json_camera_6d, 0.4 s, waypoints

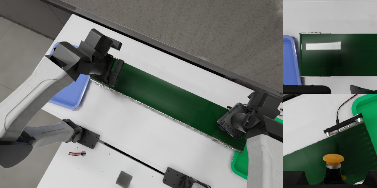R 327 129 613, 26 6 96, 66 72 -22, 34. L -143 -62 617, 17 -8 98, 90 42 -12, 74. Camera 755, -2 -22 -97
{"right": {"position": [0.327, 0.129, 0.613], "rotation": [0.707, -0.693, -0.141, 0.660, 0.718, -0.222], "gripper": 0.034}, "left": {"position": [-0.143, -0.062, 0.617], "rotation": [0.402, -0.904, -0.146, 0.900, 0.419, -0.119], "gripper": 0.074}}

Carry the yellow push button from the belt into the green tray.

{"right": {"position": [0.434, 0.173, 0.597], "rotation": [0.776, -0.595, -0.209, 0.560, 0.803, -0.203], "gripper": 0.000}, "left": {"position": [-0.143, -0.062, 0.617], "rotation": [0.402, -0.904, -0.146, 0.900, 0.419, -0.119], "gripper": 0.074}}
